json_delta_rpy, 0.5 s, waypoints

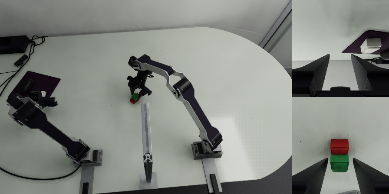R 327 47 35, -29 30 -91, -71 -70 0, 48. L 340 538 49, 76 -8 -65, 11 99 0, 48. Camera -199 5 913, 51 -2 -86, -6 -100 -2

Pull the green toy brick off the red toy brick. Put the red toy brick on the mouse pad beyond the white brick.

{"right": {"position": {"x": 0.1, "y": 0.4, "z": 0.0}, "rotation": {"roll": 0.2, "pitch": 0.7, "yaw": 0.0}}, "left": {"position": {"x": -23.9, "y": -208.6, "z": -4.2}, "rotation": {"roll": 0.4, "pitch": 0.8, "yaw": -18.9}}}
